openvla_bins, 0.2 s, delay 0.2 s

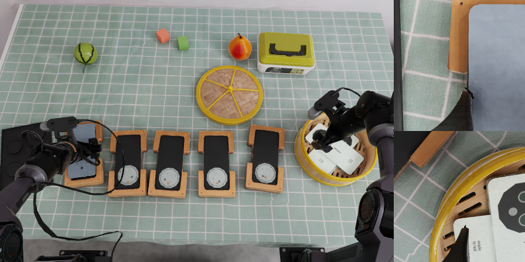R 365 11 846, -7 27 96, 78 -58 23, 89. L -336 49 880, -8 -5 99, 99 -12 8, 73. Camera 872, 1 -40 -91

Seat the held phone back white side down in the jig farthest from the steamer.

132 129 129 126 128 124 230 128 128 128 128 128 128 158
